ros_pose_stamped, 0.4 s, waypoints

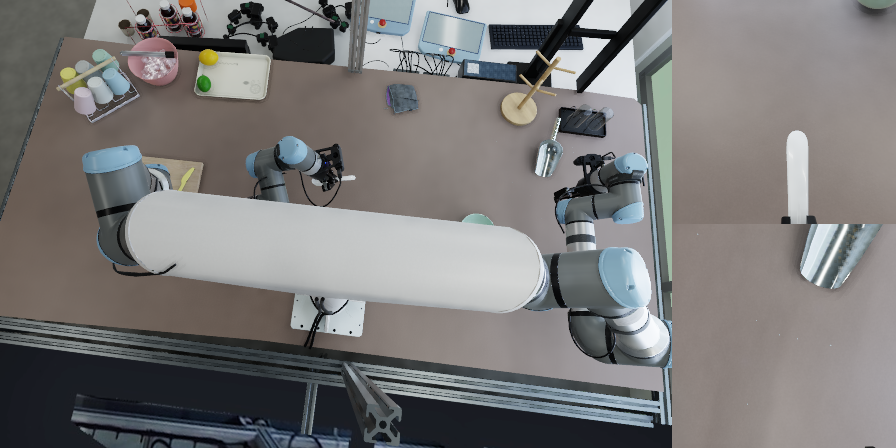R 401 -797 196, 1 5 -100, 20 -98 -5, 87. L 367 31 246, 11 -41 -91, -97 -25 0, 13. Camera -177 -19 1624, 27 2 -96, 11 -99 1
right_pose: {position: {x: 0.4010, y: -0.7973, z: 0.1958}, orientation: {x: -0.995, y: -0.100, z: -0.009, w: 0.024}}
right_gripper: {position: 0.0874}
left_pose: {position: {x: 0.3671, y: 0.0310, z: 0.2459}, orientation: {x: 0.774, y: -0.596, z: 0.170, w: 0.131}}
left_gripper: {position: 0.0132}

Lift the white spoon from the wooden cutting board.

left_pose: {position: {x: 0.3633, y: 0.0233, z: 0.2515}, orientation: {x: 0.770, y: -0.600, z: 0.170, w: 0.135}}
left_gripper: {position: 0.0000}
